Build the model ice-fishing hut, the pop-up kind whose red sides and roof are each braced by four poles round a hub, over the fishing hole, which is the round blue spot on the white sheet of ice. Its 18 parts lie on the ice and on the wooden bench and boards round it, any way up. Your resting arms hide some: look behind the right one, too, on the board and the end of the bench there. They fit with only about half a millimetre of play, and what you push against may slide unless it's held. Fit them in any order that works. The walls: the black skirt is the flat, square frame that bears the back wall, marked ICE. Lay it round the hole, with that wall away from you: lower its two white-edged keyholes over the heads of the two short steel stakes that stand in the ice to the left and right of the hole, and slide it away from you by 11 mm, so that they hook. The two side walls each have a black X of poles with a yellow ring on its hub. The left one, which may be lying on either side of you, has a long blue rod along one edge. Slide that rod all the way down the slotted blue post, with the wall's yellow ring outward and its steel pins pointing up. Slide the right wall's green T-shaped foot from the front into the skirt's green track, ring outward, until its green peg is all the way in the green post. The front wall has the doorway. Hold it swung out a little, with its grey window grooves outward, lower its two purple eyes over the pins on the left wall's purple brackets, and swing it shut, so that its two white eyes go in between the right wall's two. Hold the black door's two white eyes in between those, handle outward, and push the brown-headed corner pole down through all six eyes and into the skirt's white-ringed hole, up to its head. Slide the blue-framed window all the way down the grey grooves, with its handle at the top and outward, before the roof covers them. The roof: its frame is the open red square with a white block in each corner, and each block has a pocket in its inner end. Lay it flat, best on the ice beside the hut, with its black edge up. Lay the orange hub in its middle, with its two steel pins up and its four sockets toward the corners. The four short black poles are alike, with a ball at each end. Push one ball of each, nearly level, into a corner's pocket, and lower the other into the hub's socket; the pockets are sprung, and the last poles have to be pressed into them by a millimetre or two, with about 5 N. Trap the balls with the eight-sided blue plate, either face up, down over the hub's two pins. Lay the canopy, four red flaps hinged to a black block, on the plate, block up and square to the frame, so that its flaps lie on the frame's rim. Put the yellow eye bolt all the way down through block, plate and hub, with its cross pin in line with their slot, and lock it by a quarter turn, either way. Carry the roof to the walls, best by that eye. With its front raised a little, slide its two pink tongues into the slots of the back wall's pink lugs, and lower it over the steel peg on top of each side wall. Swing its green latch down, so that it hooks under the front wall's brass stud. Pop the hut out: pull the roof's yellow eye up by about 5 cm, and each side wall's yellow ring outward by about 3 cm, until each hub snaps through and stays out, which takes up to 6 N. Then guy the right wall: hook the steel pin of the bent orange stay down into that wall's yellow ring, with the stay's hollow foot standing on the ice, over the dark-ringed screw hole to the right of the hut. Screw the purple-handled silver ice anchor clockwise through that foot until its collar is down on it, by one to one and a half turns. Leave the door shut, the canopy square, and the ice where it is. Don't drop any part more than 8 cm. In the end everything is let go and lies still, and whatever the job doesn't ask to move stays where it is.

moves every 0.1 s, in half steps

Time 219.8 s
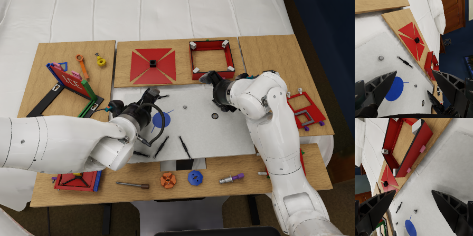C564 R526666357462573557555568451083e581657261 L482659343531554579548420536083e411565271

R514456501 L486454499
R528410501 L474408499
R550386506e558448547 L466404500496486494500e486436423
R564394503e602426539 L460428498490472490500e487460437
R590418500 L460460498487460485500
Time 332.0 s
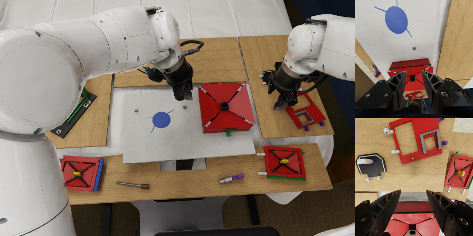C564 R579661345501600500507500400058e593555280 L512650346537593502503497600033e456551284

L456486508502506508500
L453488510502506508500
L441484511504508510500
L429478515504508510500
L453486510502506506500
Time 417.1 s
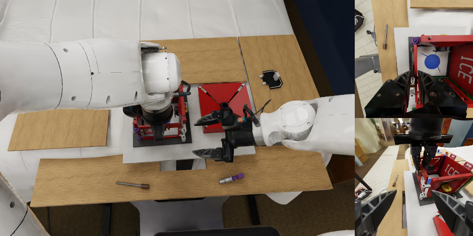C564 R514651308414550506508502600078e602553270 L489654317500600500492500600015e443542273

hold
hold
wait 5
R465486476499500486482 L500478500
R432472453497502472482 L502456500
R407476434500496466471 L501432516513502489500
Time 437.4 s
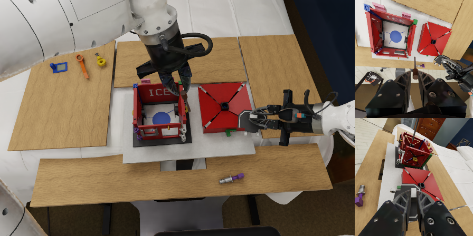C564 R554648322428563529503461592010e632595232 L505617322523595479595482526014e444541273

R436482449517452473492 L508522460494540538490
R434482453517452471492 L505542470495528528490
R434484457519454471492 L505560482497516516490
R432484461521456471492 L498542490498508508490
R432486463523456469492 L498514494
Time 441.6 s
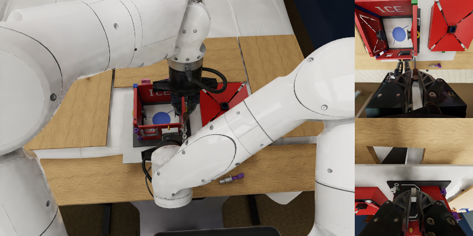C564 R494665310496584553400500493010e559568297 L507633316502597474600500508014e456543278

L498506498
hold
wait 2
R500500504
R500500510
R499502512
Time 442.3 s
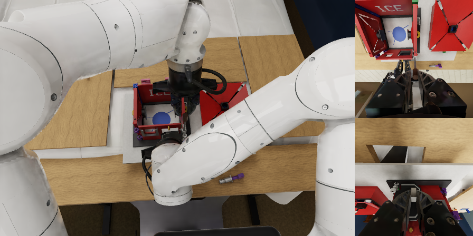C564 R494665311496585553400500492010e559568297 L506633316502597474600500508014e456543278

R499502512
R499500512
R499500514
R500500508
hold
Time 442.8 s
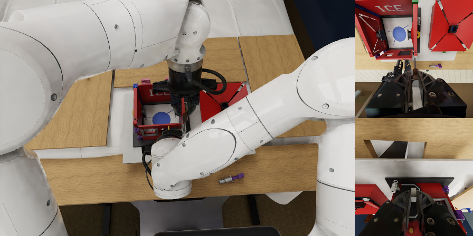C564 R494665314496585553400500493010e560568297 L506633316502597474600500508014e456543278

hold
hold
L500504500
L500508500
L500510500
L500510500
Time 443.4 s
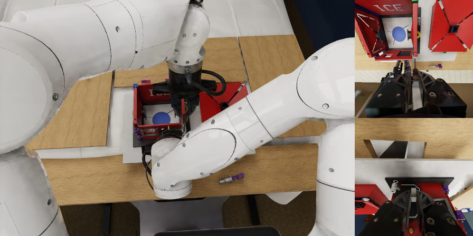C564 R494665314496584553400500493010e560568297 L506634316502597474600500508014e456544278

L500510500
L500510498
L500508498
L500506498
hold
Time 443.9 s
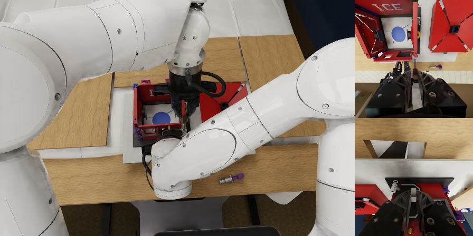C564 R494665313496585553400500493010e560568297 L507636316502597474600500508014e457544279

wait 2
L500512500
L500522500
L500518500
L500514500
L500514502
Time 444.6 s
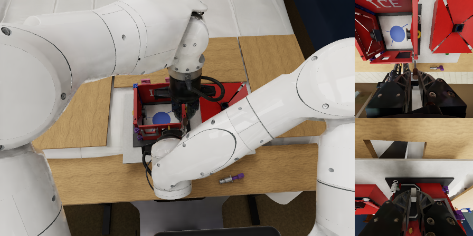C564 R494665314496584553400500493010e560568297 L507640316502597474600500508014e457546280

L498514502e488512509
L500508502e486512509
L500506502
L500508502
L500510502
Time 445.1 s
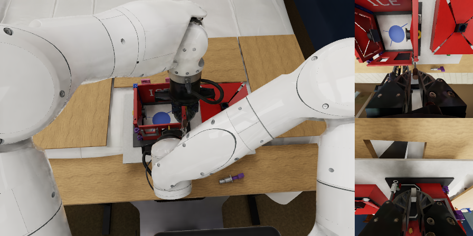C564 R494665314496584553400500493010e560568297 L507643316502596474600500508013e455548282

L500512502
L500508502
L498504500
L498502500
hold
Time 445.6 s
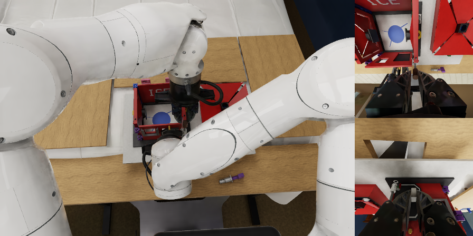C564 R494665314496584553400500493010e560568297 L507644316502597474600500508014e455548282

R500500500500500498514
R500500500500500498513
R500500500500500500510
hold
hold
R500502496
R500502496
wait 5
R498486490 L500502502500486498490
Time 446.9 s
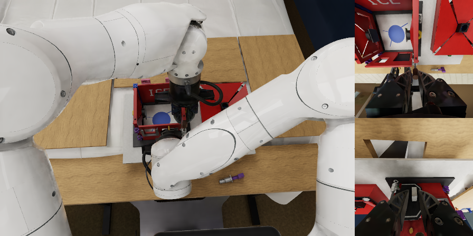C564 R494665313497584553400500493021e561568297 L507644316503597474600500510014e455548282

R501472482 L500504500500472498490
R521464473490500500500 L498506500500470500490
R546466468478500499500 L500506500500474500490
R545470474480500499500 L500504500500480500490
R549474474480500501500 L498504500500480500490
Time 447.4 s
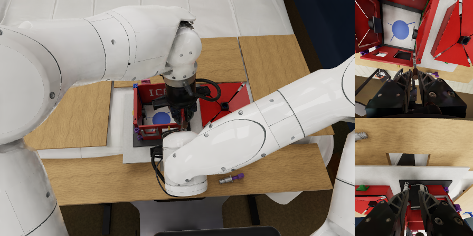C564 R503658306498591541400501492021e573564294 L507645316509596475595499532014e453547281

R557476471474500499500 L500504500500478500490
R557476475474502499500e580486466 L500506500500478500490
R555476475476502501500e574486461 L498506500500478500490
R561476475474502499500 L498504500500478500490
R557478475476502499500 L500504500500478500490
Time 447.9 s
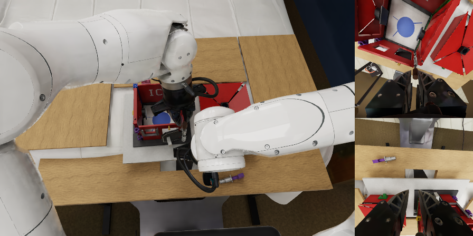C564 R518653298499598518400501492021e593563286 L507646316514596477586500550014e452546280

R551480478478502501500 L500506500500486500490
R545482478480502499500 L498506500500492500490
R539484484484502499500e536490466 L500506500500494500490
R531488489488500499500e525486469 L500506500
R526488493490502500500 L500504500500496500490
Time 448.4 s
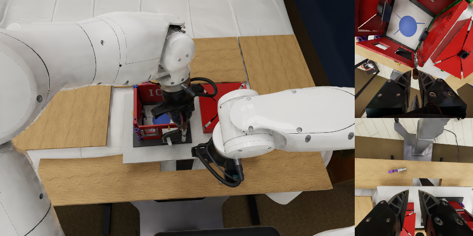C564 R528650293500600502400500491021e603563278 L506647316515596478583500556014e451545279

R518492495494502500500 L500504500
R508496500 L500510500
Re496482492 L500514500
Re492478492 L500516500
L500516498
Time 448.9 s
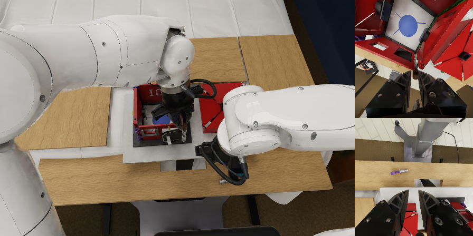C564 R529649292500600501400500492021e604561276 L506649316515596478582500557013e451546280

L500512498
L500512498
L500514500
L500512500
Re494488496 L500506498
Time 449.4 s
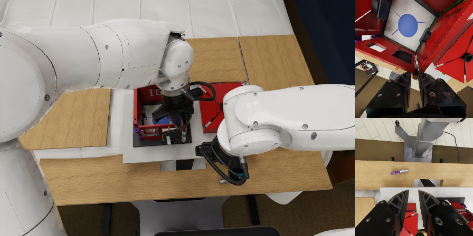C564 R529649292500600501400500492021e604561276 L506651316515596478582500557013e452547281

Re494488496 L500504498
L500504500
hold
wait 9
L500504498500500500514
L500504498500500500507
